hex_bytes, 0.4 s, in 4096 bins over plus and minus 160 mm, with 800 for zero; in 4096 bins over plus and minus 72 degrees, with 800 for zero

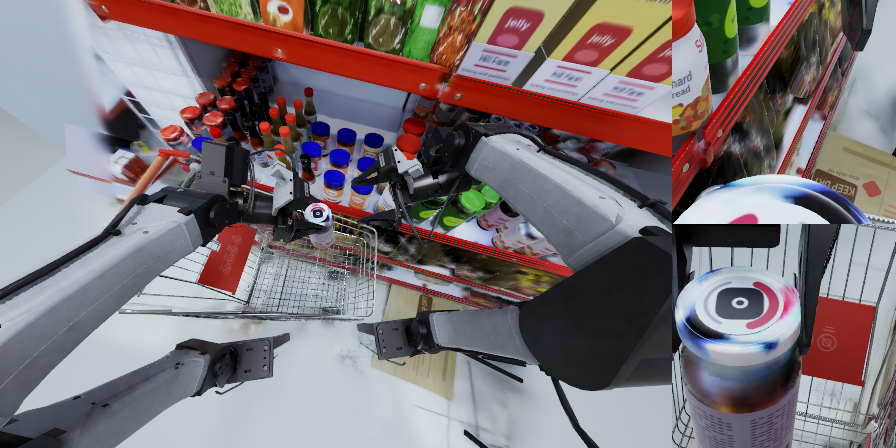R 71 332 223, -92 38 -6, -9 -6 99, 90. L -15 357 199, 93 35 11, 12 0 -99, 56. Camera 555, 5 89 45, 100 -6 0

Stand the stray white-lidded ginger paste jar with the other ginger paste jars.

80080A7F37FE8037FF138800800800800800800D77
